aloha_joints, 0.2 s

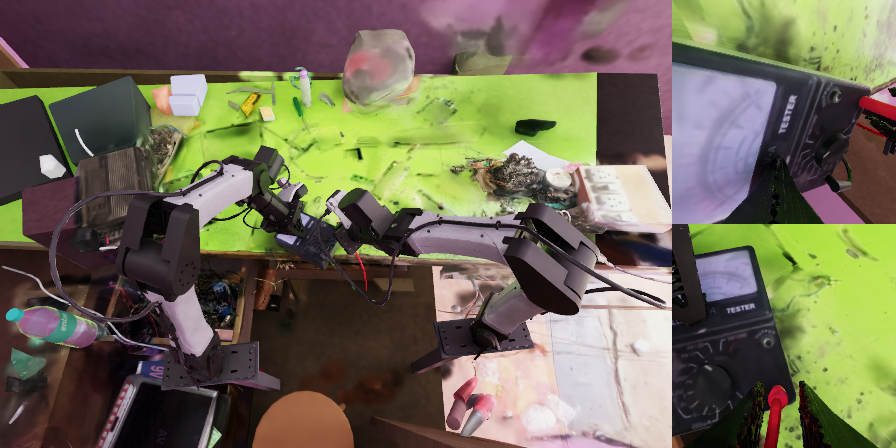R joints 50 92 49 -7 5 6, 273 -11 73, 49 42 -77, 66 -75 1, 24. L joints -25 109 74 -54 33 -8, 277 84 62, -21 -50 -84, -25 -81 54, 0. Camera -111 24 839, 46 -3 -89, -10 -99 -2
[-0.428, 1.894, 1.294, -0.935, 0.569, -0.133, 0.00, 0.873, 1.603, 0.860, -0.130, 0.089, 0.112, 0.26]

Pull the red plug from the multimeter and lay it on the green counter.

[-0.427, 1.928, 1.257, -0.916, 0.493, -0.151, 0.00, 0.876, 1.601, 0.864, -0.126, 0.098, 0.123, 0.25]
